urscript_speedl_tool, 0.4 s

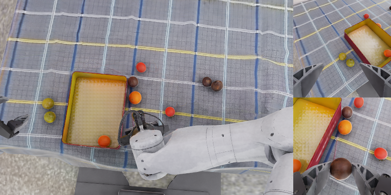R -17 978 149, -11 91 40, 97 0 26, 42. L -368 864 188, 35 82 46, 80 0 -61, 75. Camera 1035, 0 97 25, 100 0 0

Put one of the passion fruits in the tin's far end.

speedl(in_tool([0.020, 0.001, -0.041, 0.00, 0.00, 0.00]), a=5) # right
rq_move(135) # right
speedl(in_tool([0.000, 0.000, 0.000, 0.00, 0.00, 0.00]), a=5) # left
rq_move(14) # left
